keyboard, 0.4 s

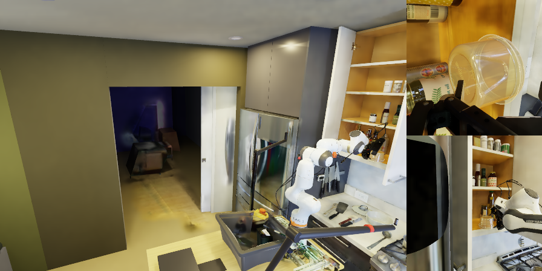R 1402 555 1561, 76 59 29, -55 81 -21, 88. Camera 1168, 0 25 97, 100 0 0

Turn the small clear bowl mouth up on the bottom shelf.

> d12 f7 w9 i3 q1 l7
